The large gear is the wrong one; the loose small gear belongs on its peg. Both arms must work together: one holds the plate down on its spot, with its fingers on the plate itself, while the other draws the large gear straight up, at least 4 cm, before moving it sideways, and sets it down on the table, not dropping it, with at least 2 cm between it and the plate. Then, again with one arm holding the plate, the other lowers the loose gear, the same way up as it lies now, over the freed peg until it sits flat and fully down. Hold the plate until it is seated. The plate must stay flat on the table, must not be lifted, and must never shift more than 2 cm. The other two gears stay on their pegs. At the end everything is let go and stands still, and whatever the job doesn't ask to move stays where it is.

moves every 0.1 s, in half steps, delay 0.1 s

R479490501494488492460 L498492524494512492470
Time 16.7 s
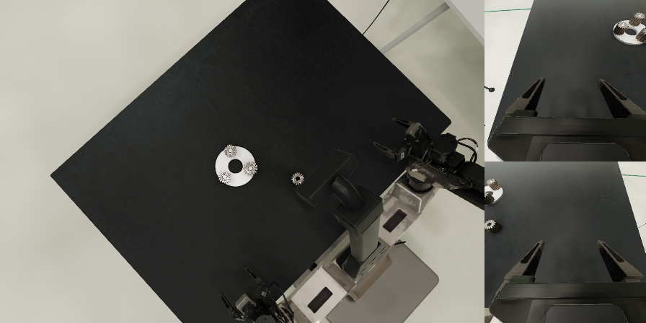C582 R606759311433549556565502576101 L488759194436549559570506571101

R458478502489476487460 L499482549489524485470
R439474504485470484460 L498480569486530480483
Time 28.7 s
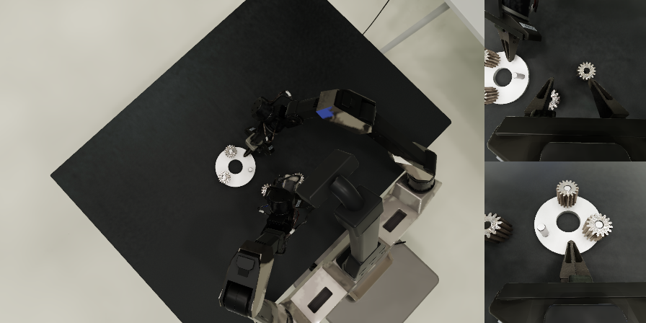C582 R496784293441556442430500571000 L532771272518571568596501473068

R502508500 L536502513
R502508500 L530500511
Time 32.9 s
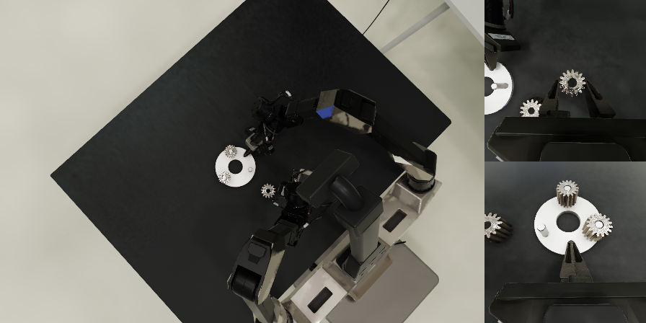C582 R496784293441556442430500571000 L542773275518573566596501472043

R502508500 L502484507
R502508500 L503486505
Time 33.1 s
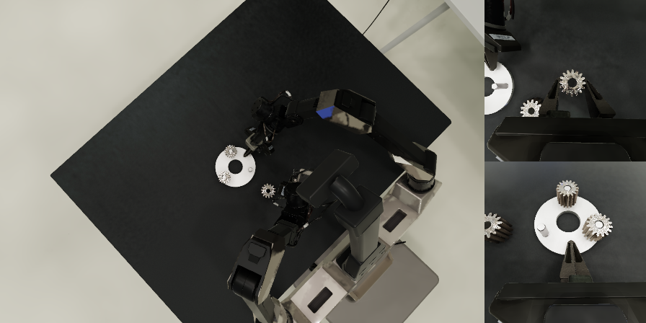C582 R496784293441556442430500571000 L542772275518573566596501472043

R502508500 L503490505
R502508500 L501496502
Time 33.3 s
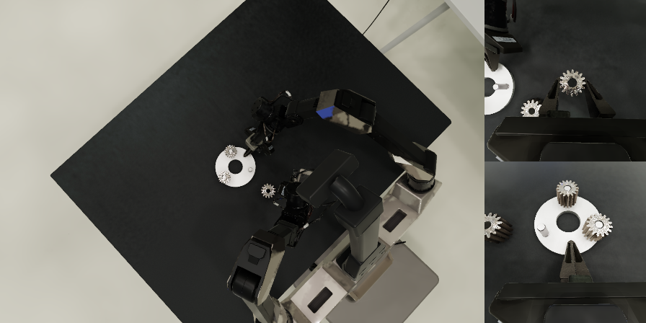C582 R496784293441556442430500571000 L542771275519572567596501473043

R502508500
R502508500
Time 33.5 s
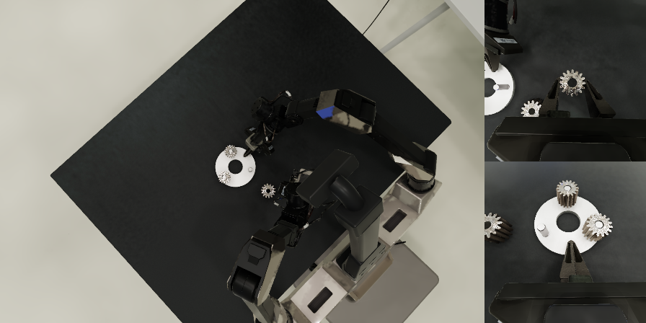C582 R496784293441556442430500571000 L542771275519571567596501473043

R502508500
R502508500
R502508500 L479496503502500499490
R502508500 L455492506506500499490
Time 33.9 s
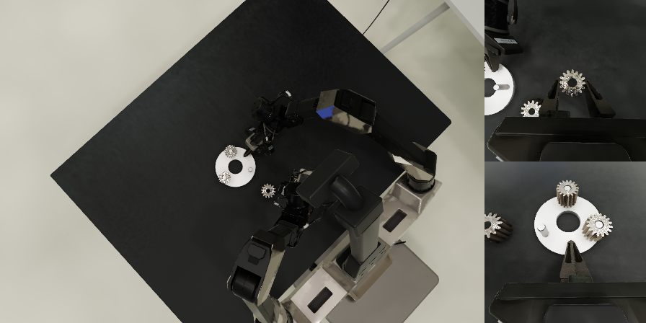C582 R496784293441556442430500571000 L542771275520571568596500472043

R502508500 L430492510510498500490
R502508500 L424494508515498497490
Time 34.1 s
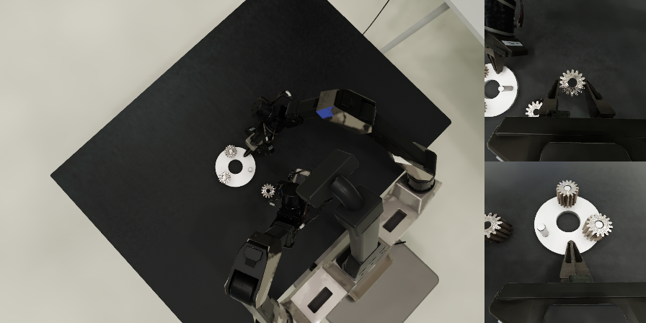C582 R496784293441556442430500571000 L538770276521569570596500471043

R502508500 L422496508517496498490
R500508500 L420500506515496497490
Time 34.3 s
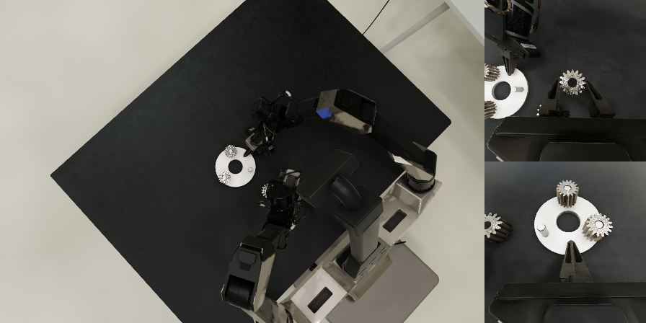C582 R496784293441556442430500571000 L532768278522564574596500471043

R502508500 L422502506515498497490
R502508500 L420504506517496498490
